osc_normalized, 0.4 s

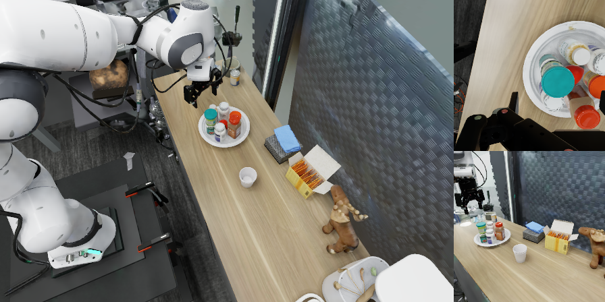R 513 251 191, -1 0 -100, 94 35 -1, 88. Camera 355 -364 873, 19 48 -85, 93 -37 0

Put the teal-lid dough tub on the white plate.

done
